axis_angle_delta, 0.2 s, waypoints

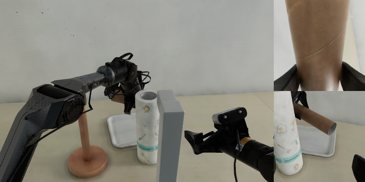R 252 -195 188, 89 35 -28, 37 -93 -1, 100. L 503 -30 139, 52 -23 -82, 75 -34 57, 50. Camera -257 37 613, 87 -7 -50, -9 -100 0

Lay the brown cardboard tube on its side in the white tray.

right position: 1.7 3.9 -0.1; rotation: 0.07 -0.35 0.93 6.2
left position: -0.4 0.0 -2.8; rotation: -0.33 0.73 0.60 7.0; gripper: 4.2
